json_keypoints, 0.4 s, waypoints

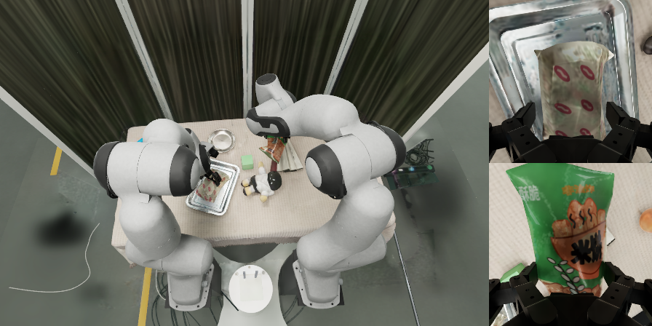R 501 -111 171, -9 -18 -98, -40 -89 20, 78. L 363 186 47, -11 -18 -98, -49 -85 21, 85. Camera -160 25 1168, 48 0 -88, -2 -100 -1
{"right": {"points": [511.7, -89.2, 288.5, 521.3, -67.3, 161.1, 481.6, -154.8, 180.8]}, "left": {"points": [375.6, 208.4, 164.4, 337.2, 142.1, 58.3, 388.4, 230.7, 36.1]}}

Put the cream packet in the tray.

{"right": {"points": [561.9, 38.4, 274.2, 568.8, 59.2, 146.5, 537.7, -31.3, 167.6]}, "left": {"points": [364.2, 279.1, 267.6, 326.6, 212.3, 161.4, 376.1, 301.9, 139.2]}}
